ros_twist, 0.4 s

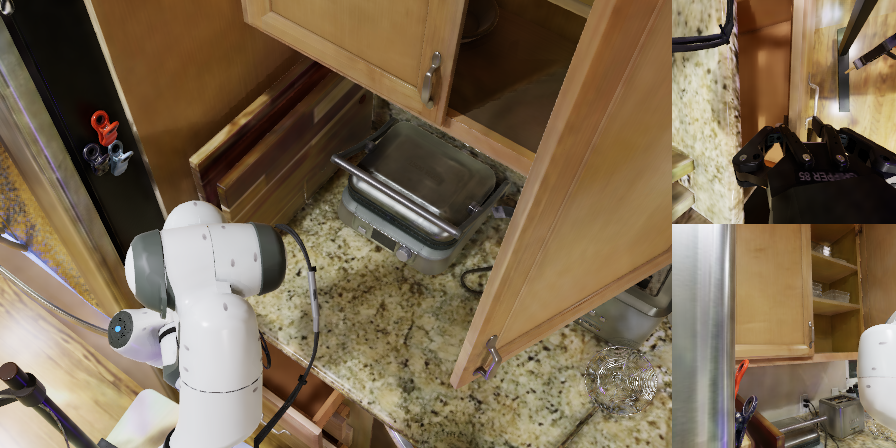R 271 260 -58, 33 -26 -91, -92 12 -37, 43. Camera -134 -256 1480, 47 25 -85, 48 -88 0

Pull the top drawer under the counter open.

twist: {linear: {x: -0.024, y: 0.005, z: -0.001}, angular: {x: 0.01, y: 0.09, z: 0.00}}
gripper: {position: 0.043}
